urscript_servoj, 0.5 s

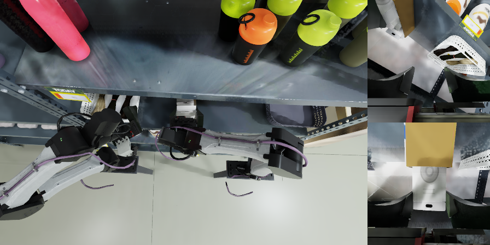R joints 78 94 62 -41 49 -113, 217 -8 149, 77 4 -63, -5 100 0, 78. L joints -48 35 46 -63 -12 109, 173 218 193, 55 -31 -77, -28 80 -53, 87. Camera -59 -11 831, 31 1 -95, 5 -100 0
servoj([1.3566, 1.6377, 1.0859, -0.7089, 0.8476, -1.9757]) # right
rq_move(27) # right
servoj([-0.8359, 0.6063, 0.7997, -1.1043, -0.2014, 1.9079]) # left
rq_move(0) # left

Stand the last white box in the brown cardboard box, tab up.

servoj([1.3595, 1.6803, 1.0147, -0.6183, 0.8550, -1.9513]) # right
rq_move(147) # right
